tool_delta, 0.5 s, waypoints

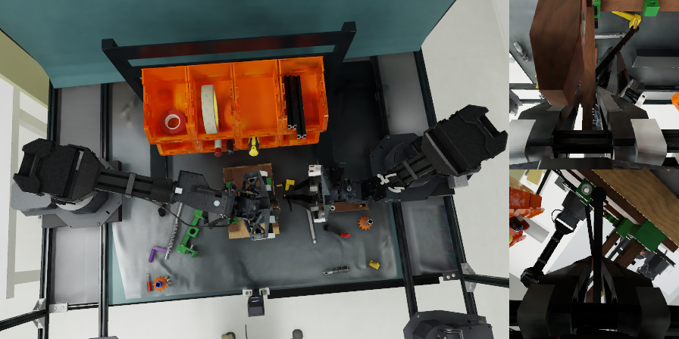R 89 930 139, -97 25 -1, 16 59 -79, 7. L 47 844 98, 50 86 5, -11 0 99, 15. Camera 1043, 0 98 22, 100 0 0

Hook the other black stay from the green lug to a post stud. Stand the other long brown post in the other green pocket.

R506488508505502501493 L500500500500500500485
